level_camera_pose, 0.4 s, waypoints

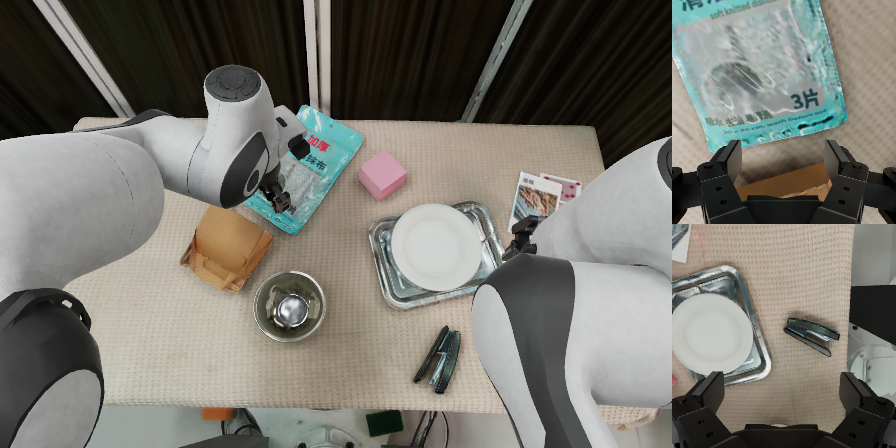R 231 576 134, -2 100 1, -7 1 -100, 85. L -128 792 375, -1 100 0, 64 0 -77, 62. Camera 892, 0 93 37, 100 -1 0
R558644284498600501493501400085 L468698344499600500564500423062

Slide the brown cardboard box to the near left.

L465700345500600500569500427062
